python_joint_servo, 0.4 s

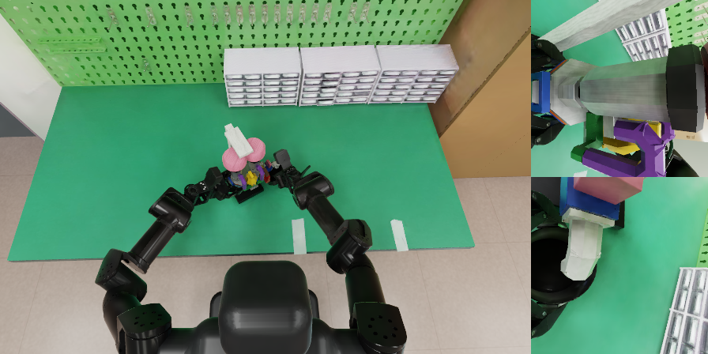R joints -51 -7 59 -38 -43 27 5, 661 -47 28, 60 37 -71, 52 -85 0, 83. L joints -33 38 -50 -78 34 9 -29, 574 94 129, 50 -77 -41, -86 -51 -8, 56. Camera 28 -7 1248, 45 0 -89, 0 -100 0
right.servo_j([-0.883, -0.116, 1.034, -0.655, -0.756, 0.465, 0.095])
right.gripper.move(0.083)
left.servo_j([-0.575, 0.668, -0.877, -1.359, 0.586, 0.152, -0.512])
left.gripper.move(0.056)

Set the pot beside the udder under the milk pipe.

right.servo_j([-0.882, -0.119, 1.033, -0.661, -0.756, 0.464, 0.095])
right.gripper.move(0.067)
left.gripper.move(0.043)
